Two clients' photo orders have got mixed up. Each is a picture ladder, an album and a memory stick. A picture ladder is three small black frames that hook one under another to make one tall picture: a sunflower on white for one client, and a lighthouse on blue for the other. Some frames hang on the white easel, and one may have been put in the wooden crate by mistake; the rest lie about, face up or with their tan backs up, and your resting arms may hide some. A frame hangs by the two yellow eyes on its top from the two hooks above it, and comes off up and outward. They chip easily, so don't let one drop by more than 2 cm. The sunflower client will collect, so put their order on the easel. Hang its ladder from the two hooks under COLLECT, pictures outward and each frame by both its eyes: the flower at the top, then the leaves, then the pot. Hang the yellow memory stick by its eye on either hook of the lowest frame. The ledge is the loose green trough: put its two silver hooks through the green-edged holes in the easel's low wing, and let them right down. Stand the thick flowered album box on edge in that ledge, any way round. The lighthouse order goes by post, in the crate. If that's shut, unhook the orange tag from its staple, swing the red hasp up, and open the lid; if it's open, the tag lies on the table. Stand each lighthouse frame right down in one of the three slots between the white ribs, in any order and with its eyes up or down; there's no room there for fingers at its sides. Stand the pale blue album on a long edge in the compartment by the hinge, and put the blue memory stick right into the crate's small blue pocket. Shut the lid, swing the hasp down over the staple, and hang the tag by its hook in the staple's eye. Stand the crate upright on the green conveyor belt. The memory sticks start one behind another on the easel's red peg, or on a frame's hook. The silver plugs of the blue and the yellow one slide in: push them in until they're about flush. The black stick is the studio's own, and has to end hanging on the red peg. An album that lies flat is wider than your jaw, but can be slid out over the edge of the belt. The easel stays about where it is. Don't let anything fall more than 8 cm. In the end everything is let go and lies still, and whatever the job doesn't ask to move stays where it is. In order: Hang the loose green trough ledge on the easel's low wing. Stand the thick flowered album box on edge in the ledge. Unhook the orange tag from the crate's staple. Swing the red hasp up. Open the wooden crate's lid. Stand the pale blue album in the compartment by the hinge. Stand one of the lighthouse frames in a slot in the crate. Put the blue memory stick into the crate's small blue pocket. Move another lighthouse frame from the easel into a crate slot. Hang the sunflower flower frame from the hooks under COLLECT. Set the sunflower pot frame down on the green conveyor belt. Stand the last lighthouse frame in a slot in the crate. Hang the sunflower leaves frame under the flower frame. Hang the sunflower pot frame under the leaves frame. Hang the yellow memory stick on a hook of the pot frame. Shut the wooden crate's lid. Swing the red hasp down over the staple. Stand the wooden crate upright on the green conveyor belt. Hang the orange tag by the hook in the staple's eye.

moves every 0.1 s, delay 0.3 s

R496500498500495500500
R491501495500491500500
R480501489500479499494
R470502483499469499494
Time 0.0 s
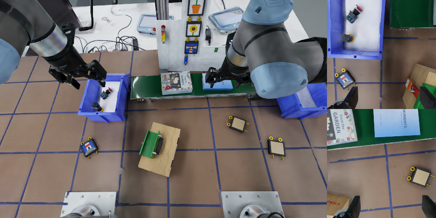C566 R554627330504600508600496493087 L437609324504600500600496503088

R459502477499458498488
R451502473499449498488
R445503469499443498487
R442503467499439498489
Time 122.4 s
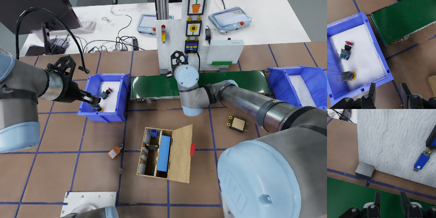C566 R515668387493571570597489521033 L430627323514594531591500458040

R519514516510509505500
R511509508505505503500
R506505504502503501500
R503504502
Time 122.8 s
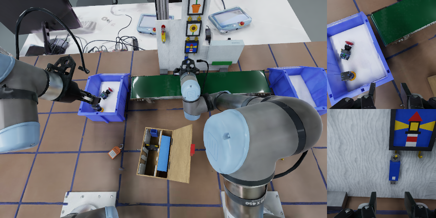C566 R526676398502553585600497500044 L430627323514594531591500458040

R502503501
R501502500
hold
hold
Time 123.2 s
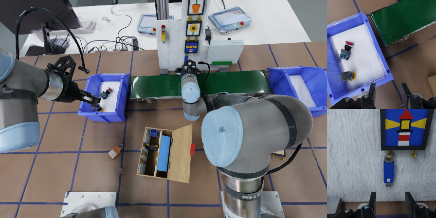C566 R528677399504551586600499496044 L430627323514594531591500458040

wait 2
R500501506
R500502513499499500500
R500504525498499501500
R500506535497500501500
R501506538
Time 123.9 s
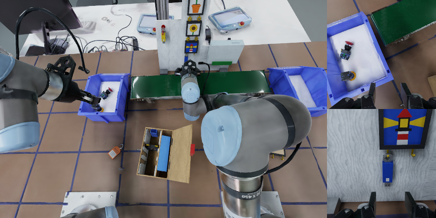C566 R528677399504551586600499496044 L430627323514594531591500458040

R501506537
R501505530
R501504523
R501502515
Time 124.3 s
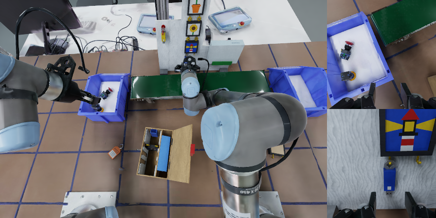C566 R528679406504552585600500496044 L430627323514594531591500458040

R501501509
R500501505500500500463
R500500503500500500463
R500500502500500500463
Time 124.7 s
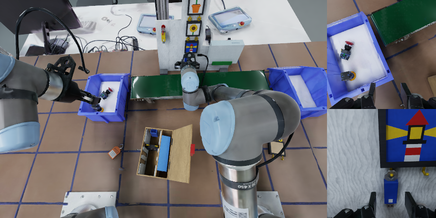C566 R529680412504553585600500496044 L430627323514594531591500458040

hold
R501500500500500500475
R501500500500500500488
R501498499500500500488
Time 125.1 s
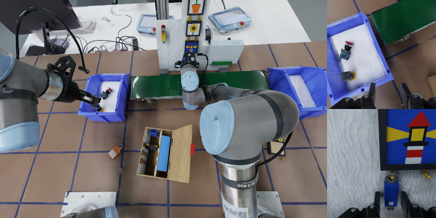C566 R529680413504553585600500496026 L430627323514594531591500458040

R500497499500500500488
R500495497
R500494496
R500492494
R500492493
R500492491
R499493489
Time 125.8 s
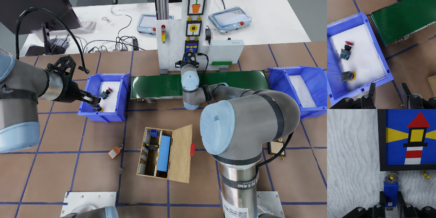C566 R529679413504553585600500496019 L430627323514594531591500458040

R499493482
R498493475
R498493471
R498493470
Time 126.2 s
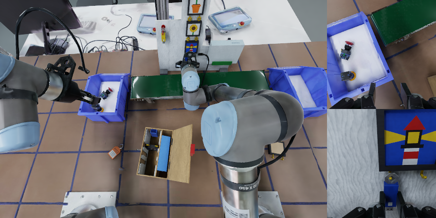C566 R529678411504553585600500496019 L430627323514594531591500458040

R498494477
R498495484
R499496491
R499497495
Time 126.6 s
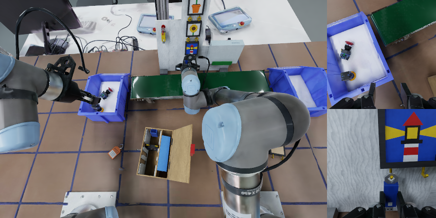C566 R529677405504553585600500496019 L430627323514594531591500458040

R499498498
hold
hold
hold
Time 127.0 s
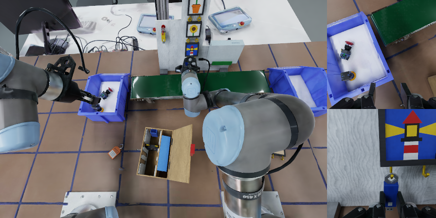C566 R529676402504553585600500496019 L430627323514594531591500458040

hold
hold
hold
hold
R501502500
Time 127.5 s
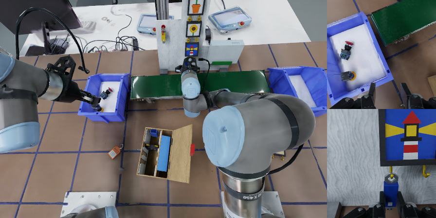C566 R528676402504553585600500496019 L430627323514594531591500458040

R501502499
hold
hold
hold
